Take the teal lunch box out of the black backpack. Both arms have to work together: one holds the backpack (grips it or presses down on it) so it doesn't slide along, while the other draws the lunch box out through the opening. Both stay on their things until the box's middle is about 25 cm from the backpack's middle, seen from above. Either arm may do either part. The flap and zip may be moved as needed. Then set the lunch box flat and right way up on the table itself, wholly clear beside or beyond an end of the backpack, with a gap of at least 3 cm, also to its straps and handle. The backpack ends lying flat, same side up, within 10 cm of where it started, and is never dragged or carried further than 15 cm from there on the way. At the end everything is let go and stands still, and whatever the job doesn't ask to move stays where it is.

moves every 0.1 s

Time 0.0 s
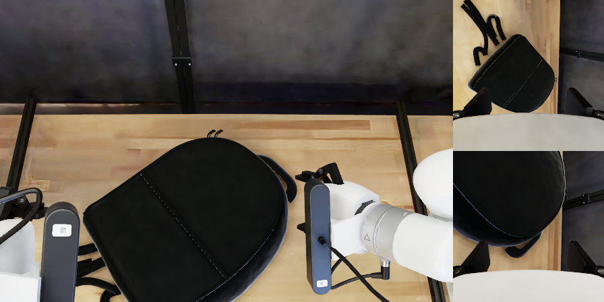C564 R535696320448568551508563423089e658601291 L443639284511587549509451586089e334604270

R499501503497502500500 L501502501499497499500
R498502505494504500500 L501505501499494498500
R496503512486509499493 L503510503498487496489
R494504518480513499493 L505515504496480495489
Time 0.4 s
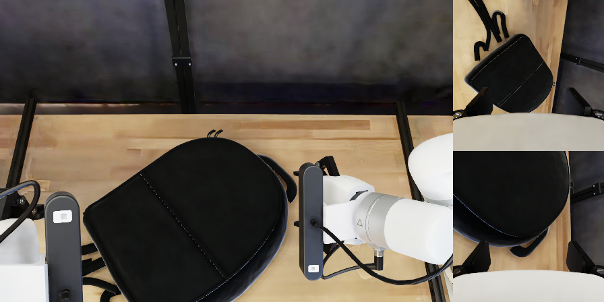C564 R534697322452576544501551414086e655600293 L444642284508588547493453588084e336604269

R492504523475518499488 L505518505495475494482
R491506524472519498492 L506519505495472492488
R490505525471519499489 L506519505495470491483
R491505526471520499492 L506520506494469492489
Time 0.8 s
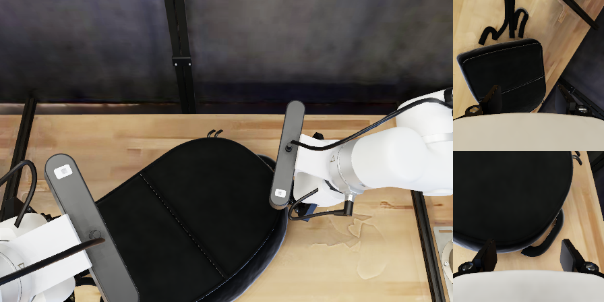C564 R531699331463591520476512404073e648598302 L446650286500591541450464579064e341603266

R491505526471521498489 L506520506494468491483
R490504526471521498492 L506520506494467490489
R489503527472520499488 L505520506494466491483
R489503528473520499492 L505520506493465491488
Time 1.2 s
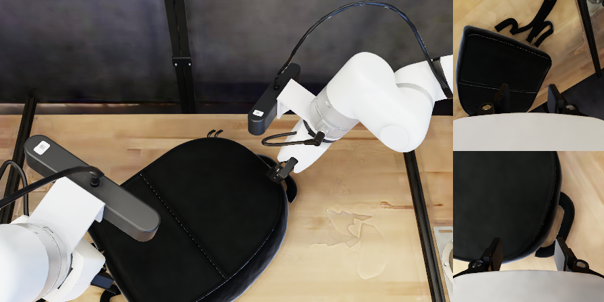C564 R528701339466593489449472419061e637597309 L449658287495595530413482546046e346604262

R490503528475518499489 L506519506493465490483
R490503529476517499493 L506519507494465490489
R491509522485513499493 L505520506494467490484
R491516517494508498500 L505520506494468491488
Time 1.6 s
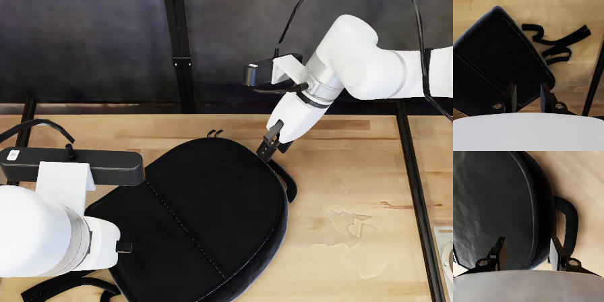C564 R524704347461586468435450443052e620597305 L452666288499598518400499497028e348605258

R494519503497503498500 L504520507495468492483
R497519502 L505520507495469492488
R499510499 L505521507495471492486
R500504499 L504522507495473492491
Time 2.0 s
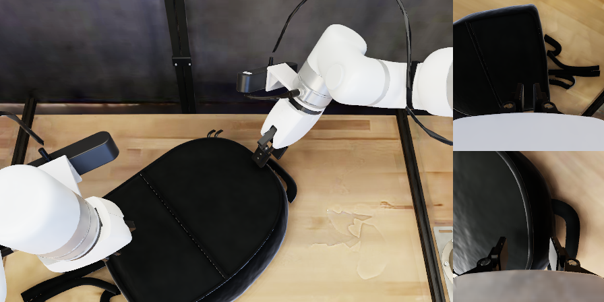C564 R522710347462587468433450445051e610599301 L456674290506599510412509453010e349608253

L502530506496480494488
L501537505497485497493
L498544503499492500500
L497547501500498500500
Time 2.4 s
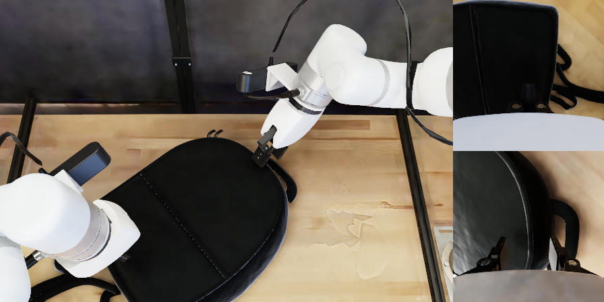C564 R522710347462587468433450445051e610599301 L458688291510599508423513437000e351609251

L496537500
L495525501
L498511500
L498504500
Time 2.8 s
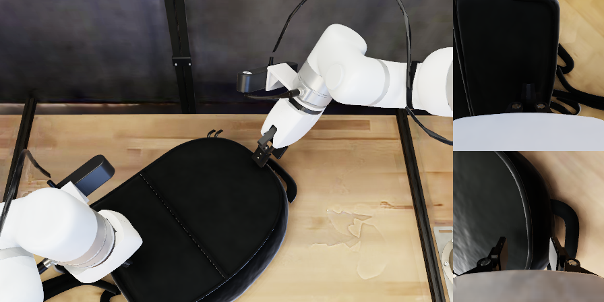C564 R522710347462587468433450445051e609599301 L456697292509599508423512437000e352609251

hold
hold
R496506498
R491511496500499500500
R490510493
